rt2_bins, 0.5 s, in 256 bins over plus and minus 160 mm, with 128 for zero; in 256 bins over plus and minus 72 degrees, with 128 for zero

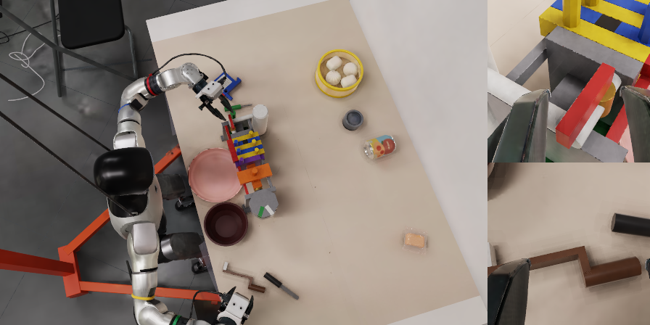R 224 -331 140, 51 59 -63, 75 -66 -1, 50. L 302 205 189, 52 -75 -42, -81 -58 2, 31. Camera 224 -340 1413, 7 29 -95, 97 -24 0

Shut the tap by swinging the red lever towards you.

0 128 128 128 128 128 128 102 130 124 114 128 128 128 162
